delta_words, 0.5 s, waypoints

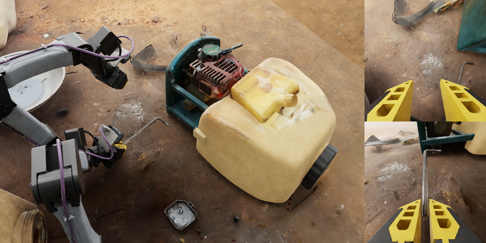R -213 942 593, 61 49 62, 70 3 -71, 10. L -231 801 774, 22 90 38, 83 3 -56, 44. Camera 986, 0 80 60, 100 0 0

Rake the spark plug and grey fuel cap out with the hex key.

R right 14 down 17 away 4 tipnear 2 cw 2 tipright 1 close 10 L left 26 up 11 away 24 tipnear 3 cw 3 open 3
